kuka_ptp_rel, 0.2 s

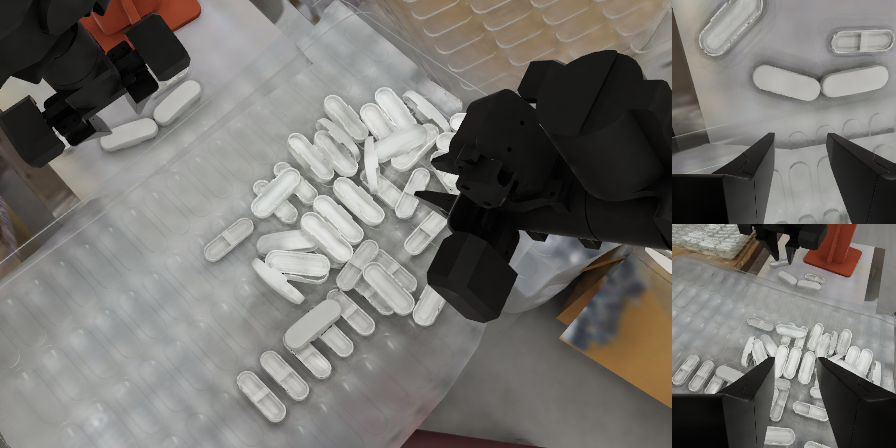R joints 0 70 73 -45 -1 -1, 216 -124 277, 46 60 -66, 80 -60 1, 26. L joints 28 137 131 -79 0 -56, 419 157 93, 8 -5 -100, 44 -89 8, 32. Camera 7 -19 829, 32 -4 -95, -17 -99 -2

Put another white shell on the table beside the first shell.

R: GRIP(26.5)
L: PTP_REL {A1 -2.98, A2 -0.05, A3 -0.48, A4 1.38, A5 0.03, A6 8.57}
